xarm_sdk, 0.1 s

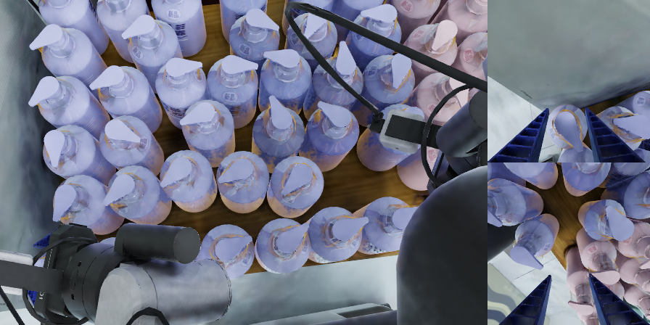R 215 -183 246, 0 1 -100, 85 -53 0, 53. L 188 376 229, 25 72 -65, 94 -33 0, 52. Camera 129 103 978, 20 -3 -98, -17 -99 0
right.set_servo_cartesian([214.9, -183.5, 246.2, -179.9, -0.3, 58.2])
right.set_gripper_position(433)
left.set_servo_cartesian([187.8, 375.8, 229.4, -179.9, -49.8, 70.7])
left.set_gripper_position(425)

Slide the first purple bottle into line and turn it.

right.set_servo_cartesian([215.0, -183.2, 246.1, -179.9, -0.3, 58.2])
right.set_gripper_position(438)
left.set_servo_cartesian([190.2, 375.2, 241.5, -180.2, -52.1, 62.5])
left.set_gripper_position(427)
